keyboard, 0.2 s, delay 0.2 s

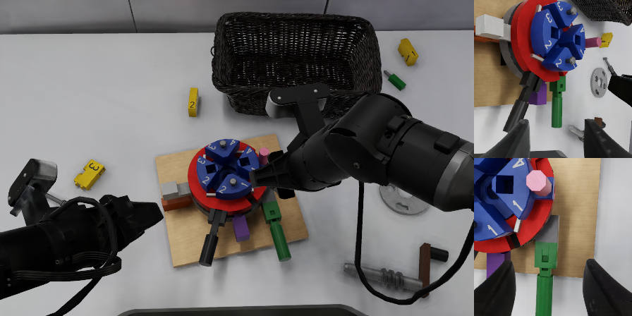R 75 536 278, -21 93 29, 95 12 30, 43. L -107 494 198, 60 61 51, 63 -76 17, 31. Camera 698, 1 87 50, 100 -1 0

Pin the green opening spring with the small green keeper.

R> d8 r3 w19 i1 q2 j1
